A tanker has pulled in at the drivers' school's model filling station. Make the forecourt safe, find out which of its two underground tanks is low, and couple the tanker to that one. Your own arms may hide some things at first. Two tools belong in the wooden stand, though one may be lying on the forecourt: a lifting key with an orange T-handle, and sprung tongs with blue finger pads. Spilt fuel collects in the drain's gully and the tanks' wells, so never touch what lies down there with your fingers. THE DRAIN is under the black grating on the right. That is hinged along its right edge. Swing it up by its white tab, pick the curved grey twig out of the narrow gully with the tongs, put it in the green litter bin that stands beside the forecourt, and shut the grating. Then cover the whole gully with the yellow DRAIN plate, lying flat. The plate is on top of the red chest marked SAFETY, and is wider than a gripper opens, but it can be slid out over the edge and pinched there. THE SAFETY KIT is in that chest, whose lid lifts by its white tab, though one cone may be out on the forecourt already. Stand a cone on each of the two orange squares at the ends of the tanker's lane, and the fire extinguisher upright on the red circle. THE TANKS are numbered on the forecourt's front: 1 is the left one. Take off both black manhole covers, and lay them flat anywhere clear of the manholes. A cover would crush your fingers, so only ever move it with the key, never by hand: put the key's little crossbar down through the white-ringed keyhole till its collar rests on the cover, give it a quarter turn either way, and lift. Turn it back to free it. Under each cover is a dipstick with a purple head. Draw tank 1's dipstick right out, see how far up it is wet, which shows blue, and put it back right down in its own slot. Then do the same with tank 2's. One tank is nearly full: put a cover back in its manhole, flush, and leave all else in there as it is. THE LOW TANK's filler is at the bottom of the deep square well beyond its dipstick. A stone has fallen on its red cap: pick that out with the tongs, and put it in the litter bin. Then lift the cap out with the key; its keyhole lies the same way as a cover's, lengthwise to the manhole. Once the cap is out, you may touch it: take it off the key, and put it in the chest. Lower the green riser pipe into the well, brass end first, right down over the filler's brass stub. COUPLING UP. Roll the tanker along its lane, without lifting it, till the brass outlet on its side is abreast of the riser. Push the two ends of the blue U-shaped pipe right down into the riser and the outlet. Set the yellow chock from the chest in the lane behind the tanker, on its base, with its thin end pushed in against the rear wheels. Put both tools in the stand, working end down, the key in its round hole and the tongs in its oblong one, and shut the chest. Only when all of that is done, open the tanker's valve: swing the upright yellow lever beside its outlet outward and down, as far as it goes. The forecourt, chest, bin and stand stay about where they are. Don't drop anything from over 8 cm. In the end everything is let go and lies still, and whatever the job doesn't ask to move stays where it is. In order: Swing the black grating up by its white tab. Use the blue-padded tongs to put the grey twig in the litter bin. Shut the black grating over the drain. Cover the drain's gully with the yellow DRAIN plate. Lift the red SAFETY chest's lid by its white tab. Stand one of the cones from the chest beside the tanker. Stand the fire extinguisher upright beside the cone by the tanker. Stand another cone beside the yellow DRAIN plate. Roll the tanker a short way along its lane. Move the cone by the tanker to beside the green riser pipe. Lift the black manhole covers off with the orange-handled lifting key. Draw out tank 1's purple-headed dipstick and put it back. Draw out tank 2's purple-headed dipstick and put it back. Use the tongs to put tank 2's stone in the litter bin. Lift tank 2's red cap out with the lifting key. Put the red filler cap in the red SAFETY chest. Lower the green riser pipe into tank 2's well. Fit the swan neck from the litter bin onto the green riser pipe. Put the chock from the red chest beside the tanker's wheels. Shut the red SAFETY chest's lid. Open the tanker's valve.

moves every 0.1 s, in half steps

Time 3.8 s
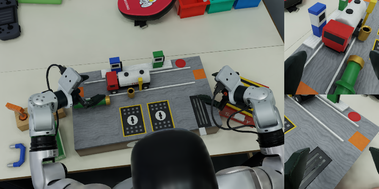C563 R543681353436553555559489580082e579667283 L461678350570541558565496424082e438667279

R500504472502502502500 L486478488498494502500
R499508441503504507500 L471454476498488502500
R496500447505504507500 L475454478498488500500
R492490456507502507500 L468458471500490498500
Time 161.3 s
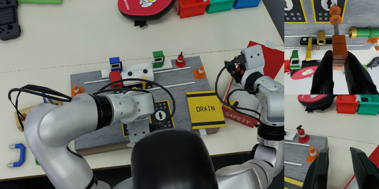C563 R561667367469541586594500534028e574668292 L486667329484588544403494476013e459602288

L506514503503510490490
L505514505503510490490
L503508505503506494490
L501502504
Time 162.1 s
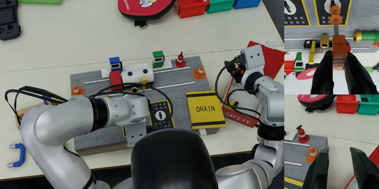C563 R561667367469541586594500534028e574668292 L486670329490589545402498481013e457603288

L502498502
L502498502
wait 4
L504502501
L506504501
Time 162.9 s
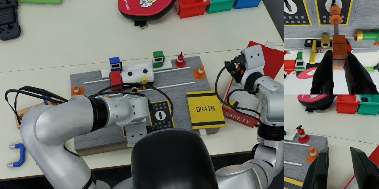C563 R561667367469541586594500534028e574668292 L487670329490588546402499481013e457603288

L504510501
L502514500
L500514500
L498516498
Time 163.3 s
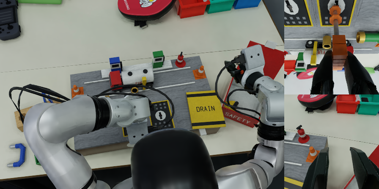C563 R561667367469541586594500534028e574668292 L487671330491588546402500481013e458604289

L498518498
L499518496
L498512498
L498506498
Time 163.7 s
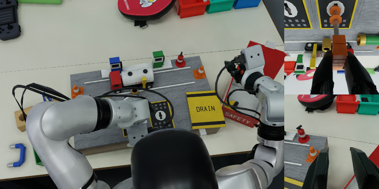C563 R561667367469541586594500534028e574668292 L487673330491588546402500481013e458605291

L498504498
L498504498
L498504498
L498504498
hold
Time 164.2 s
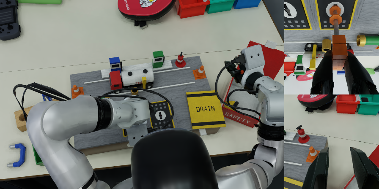C563 R561667367469541586594500534028e574668292 L487674330490588546402499481013e458605291

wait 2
L500500498500516500490
L500500498500532500490
L500500498500544500490
L500502498500548502490
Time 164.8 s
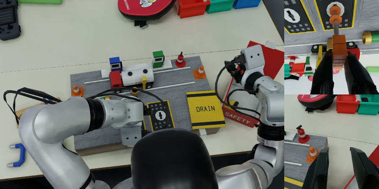C563 R561667367469541586594500534028e574668292 L487674330500588547400501499013e455605289

L500500500500548502490
L500502498499548504490
L500502498499548504490
L498502498499548504490
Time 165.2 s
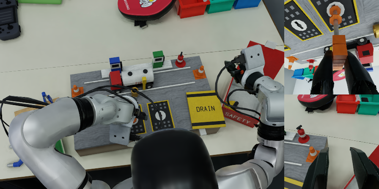C563 R561667367469541586594500534028e574668292 L488674330513588546404500527013e451606287

L498500500500548502490
L498502500500546502490
L498502498499546504490
L498502500501546504490
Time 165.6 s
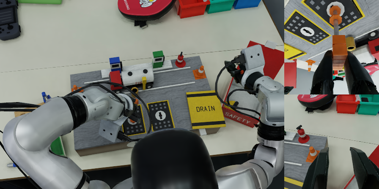C563 R561667367469541586594500534028e574668292 L488674329525588540415500553013e448607286

L498502498499548504490
L496502497500548502490
L496502497500548502490
L496502497501546504490
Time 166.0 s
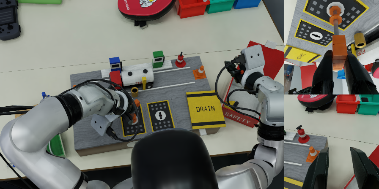C563 R561667367469541586594500534028e574668292 L488674329536588532434500575013e447609286

L498502498501546504490
L498502500501546504490
L496500499502546502490
L496500499502548502490
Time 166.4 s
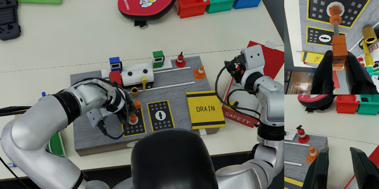C563 R561667367469541586594500534028e574668292 L489674329543588521458499591013e446610287

L496500499502548502490
L498502500499546504490
L498500502502530502490
L497500504502514502490
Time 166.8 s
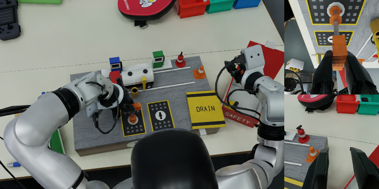C563 R561667367469541586594500534028e574668292 L489674328547588510480499598013e446612289

hold
L497500504
L497500504
L497500504
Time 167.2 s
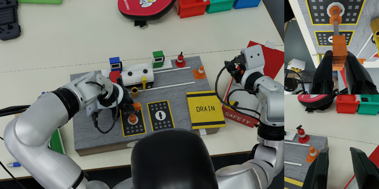C563 R561667367469541586594500534028e574668292 L488674329547588509481500598013e446612289

L497500504
hold
hold
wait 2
L500486500
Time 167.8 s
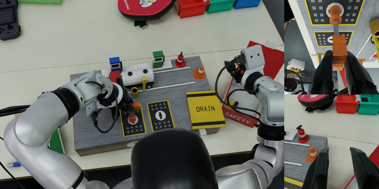C563 R561667367469541586594500534028e574668292 L488674329546588510480499598013e446612289

L500474500
L502462498
L504458499
L495452495501482496490
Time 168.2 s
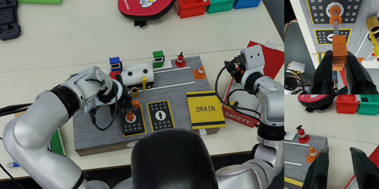C563 R561667367469541586594500534028e574668292 L487670329544589510481499598013e447610287

L487448490501466494490
L475454478499456494490
L464472470495456495490
L460486468495456495490
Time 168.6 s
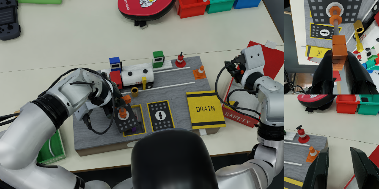C563 R561667367469541586594500534028e574668292 L482661327541588522458497591013e444606279

L460492468495456495490
L462496468494454497490
L466500471494454497490
L470504473496456497490
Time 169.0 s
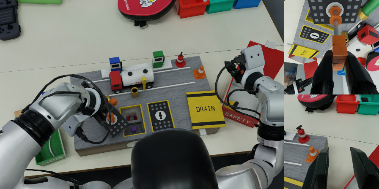C563 R561667367469541586594500534028e574668292 L473660323533588534432497573013e439608270

L471506476497456495490
L475506476495456495490e477524476
L477506476495454495490e477528480
L483504477497456493490
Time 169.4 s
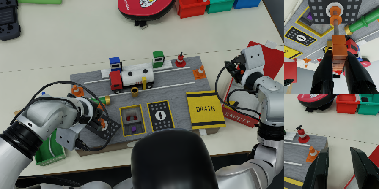C563 R561667367469541586594500534028e574668292 L466661319522588541413498550013e435612265

L485502482501458496490
L485508480497456495490
L483512481497454493490
L485514482497454493490e482534487
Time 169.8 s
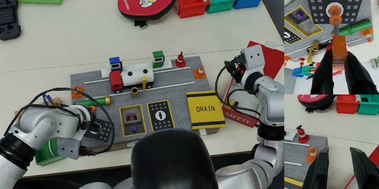C563 R561667367469541586594500534028e574668292 L461662317509588547403497525013e433615261

L485518482497454493490e481538489
L488516484499454494490
L492508489503456496490
L494520489499456496490
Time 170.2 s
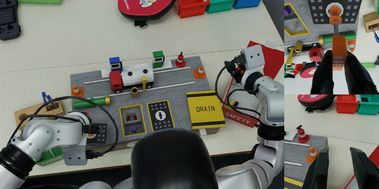C563 R561667367469541586594500534028e574668292 L458665315497588548400498498013e431620260

L497524492497462495490
L501522494499468494490
L503518494499480496490
L505518495499490496490
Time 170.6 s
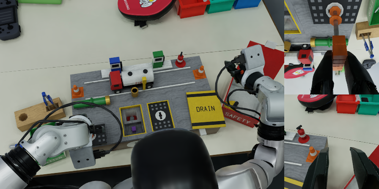C563 R561667367469541586594500534028e574668292 L457668314490588547402499481013e430621260

L505520497
L504520499
L504512499
L506506499
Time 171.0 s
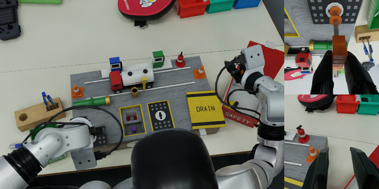C563 R561667367469541586594500534028e574668292 L457671314490588546402499480013e430621260

L506504499
L506502499e497508504
L505502497e497508504
L507500497
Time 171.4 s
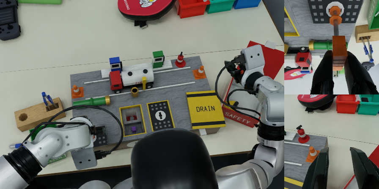C563 R561667367469541586594500534028e574668292 L457671314490588546402499480013e430622261

L507502495
L507502497
L504502499
hold
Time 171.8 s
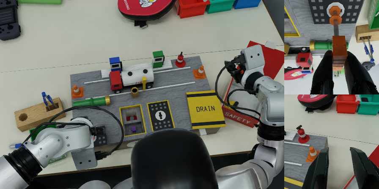C563 R561667367469541586594500534028e574668292 L457671314490588546402499480013e430622261

hold
hold
hold
hold
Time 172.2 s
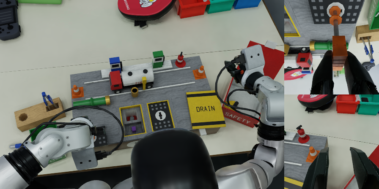C563 R561667367469541586594500534028e574668292 L457671314490588546402499480013e430622261

L500502498500486500490
L500502498500470500490
L498502500500460500490
L498502500498456498490
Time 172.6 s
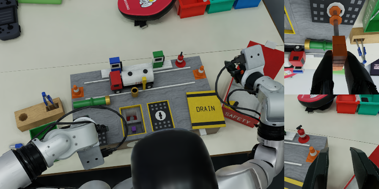C563 R561667367469541586594500534028e574668292 L457671314482588544406498465013e431619264

L496502499501454496490
L496500499501454496490
L496500499501454496490
L496500499500454498490
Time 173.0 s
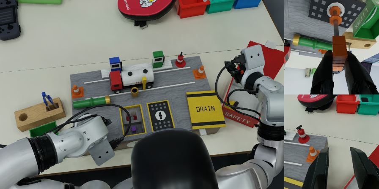C563 R561667367469541586594500534028e574668292 L457671314473588539417499444013e434615270

L496500499500454498490
L496500499502454498490
L494502499503454496490
L494502499503454496490
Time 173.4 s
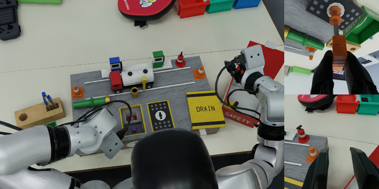C563 R561667367469541586594500534028e574668292 L457671313464588530434499425013e439611277

L496502499501454496490
L496500499500452498490
L496500499500452498490e534486529
L496500499502454498490e535486525
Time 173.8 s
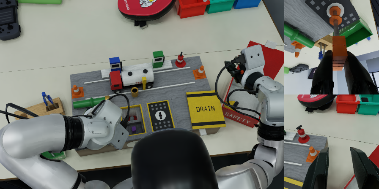C563 R561667367469541586594500534028e574668292 L457671313456588518459499409013e445609284

L494502497502454498490
L494502497500452498490
L496502499500452498490
L496500499500454498490
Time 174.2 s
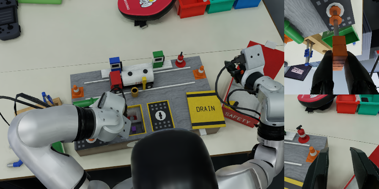C563 R561667367469541586594500534028e574668292 L457671313453588506485499401013e450609289

L496500499500456498490
L496500499500456498490
L496500499500454498490
L498500498500454498490e523496511
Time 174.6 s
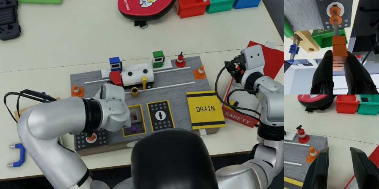C563 R561667367469541586594500534028e574668292 L457671313453588496508499400013e452610292

L498500500500470498490e518494505
L498502500500484498490
L496490499
L498478500
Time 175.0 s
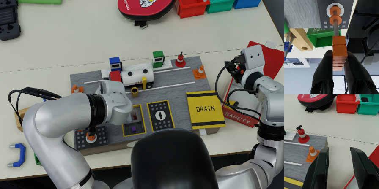C563 R561667367469541586594500534028e574668292 L457671313454588490520499402013e455609293

L498464502
L495458505
L493470507
L493482509e506484485
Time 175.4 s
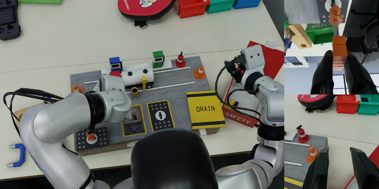C563 R561667367469541586594500534028e574668292 L457666312454588488520497402013e456605289

L493490507e507488491
L495492505
L495496505
L495494507
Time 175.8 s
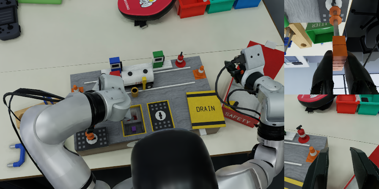C563 R561667367469541586594500534028e574668292 L457665312455588488520497402013e456604289

L497494506
L497496504
L497498504
hold
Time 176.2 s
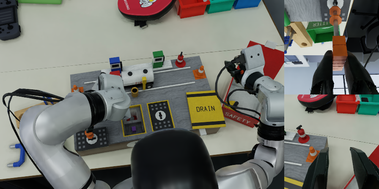C563 R561667367469541586594500534028e574668292 L457665312455588489521498402013e456604288

hold
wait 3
L500492500
L500484500
L512472504500514500490
